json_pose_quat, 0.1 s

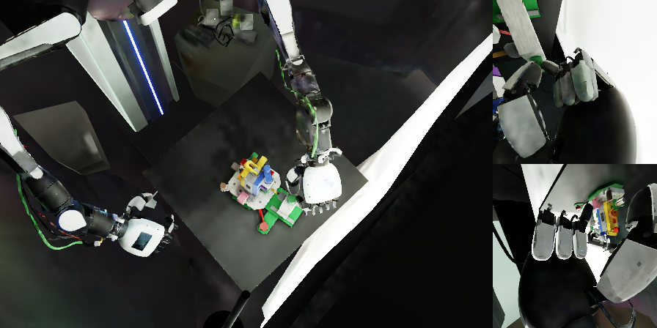R 396 -297 126, -19 88 -44, -96 -7 28, 55, tips 35 114 71, 39 35 78, 22 74 5, 36 74 -9, 47 74 -25. L 619 -21 143, -26 -73 -63, 96 -26 -11, 3, tips 43 -85 71, 42 -53 73, 28 -73 16, 41 -70 3, 56 -67 -11. Camera 691 -271 1244, -19 19 -96, 70 71 0
{"right": {"position": [0.396, -0.297, 0.126], "rotation": [0.262, -0.566, 0.631, 0.461], "gripper": 0.055, "thumb": [0.035, 0.114, 0.071], "index": [0.039, 0.035, 0.078], "middle": [0.022, 0.074, 0.005], "ring": [0.036, 0.074, -0.009], "little": [0.047, 0.074, -0.025]}, "left": {"position": [0.619, -0.021, 0.143], "rotation": [0.222, 0.703, 0.568, -0.367], "gripper": 0.003, "thumb": [0.043, -0.085, 0.071], "index": [0.042, -0.053, 0.073], "middle": [0.028, -0.073, 0.016], "ring": [0.041, -0.070, 0.003], "little": [0.056, -0.067, -0.011]}}

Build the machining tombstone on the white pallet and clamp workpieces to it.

{"right": {"gripper": 0.060, "index": [0.039, 0.036, 0.078]}, "left": {"position": [0.628, -0.024, 0.144], "rotation": [0.238, 0.694, 0.584, -0.348], "gripper": 0.000, "index": [0.042, -0.054, 0.073]}}
